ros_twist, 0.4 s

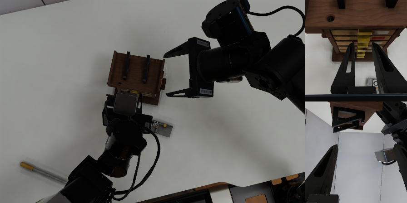R 330 -60 207, 20 69 -70, -98 20 -8, 75. L 330 23 85, 79 -37 -50, -42 -91 1, 26. Camera 160 20 839, 19 -5 -98, -24 -97 0

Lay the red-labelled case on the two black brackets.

right_twist: {linear: {x: 0.000, y: 0.000, z: 0.000}, angular: {x: 0.00, y: 0.00, z: 0.00}}
right_gripper: {position: 0.076}
left_twist: {linear: {x: 0.012, y: -0.006, z: -0.007}, angular: {x: 0.00, y: 0.00, z: 0.00}}
left_gripper: {position: 0.023}
